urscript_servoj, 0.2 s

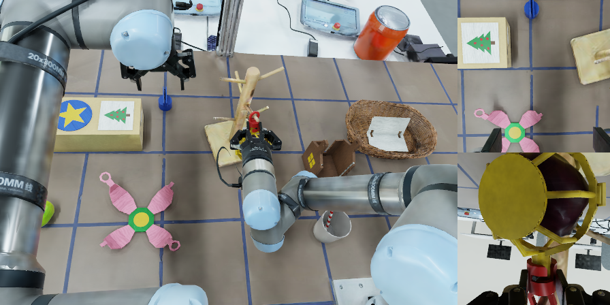R joints 131 -61 121 -214 -135 -168, 506 -14 222, 94 -12 -33, 9 99 -12, 30. L joints -90 -88 -87 -91 87 -1, 494 232 386, 5 -5 -100, 2 -100 5, 88. Camera 1 199 954, 49 -16 -86, -8 -99 14
servoj([2.2819, -1.0578, 2.1091, -3.7269, -2.3507, -2.9275]) # right
rq_move(166) # right
servoj([-1.5654, -1.5411, -1.5194, -1.5805, 1.5249, -0.0175]) # left
rq_move(0) # left

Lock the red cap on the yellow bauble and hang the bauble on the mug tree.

servoj([2.2615, -1.0110, 2.0597, -3.7362, -2.3327, -2.9415]) # right
rq_move(255) # right
